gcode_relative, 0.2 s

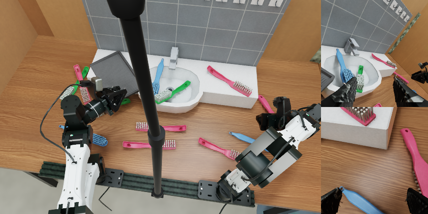R 288 -398 143, 62 25 -74, 23 -96 -13, 72. L 244 173 293, 77 -63 -2, -55 -68 49, 48. Camera -210 -34 981, 51 7 -86, 13 -99 0

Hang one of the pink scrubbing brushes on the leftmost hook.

T1 G91 G1 X3.7 Y-15.9 Z-5.0 A-2.0 B4.0 C1.8 S71.3
T2 G91 G1 X0.0 Y-5.9 Z10.1 A-2.9 B1.2 C-3.5 S47.9
